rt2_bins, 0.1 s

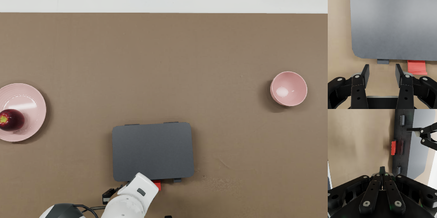R 230 -24 74, 69 5 -72, 72 4 69, 0. L 324 92 73, 13 4 -99, 8 -100 -4, 49. Camera 439 7 869, 16 -2 -99, -1 -100 2

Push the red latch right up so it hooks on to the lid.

0 132 132 126 128 128 128 255 142 122 129 127 132 128 90
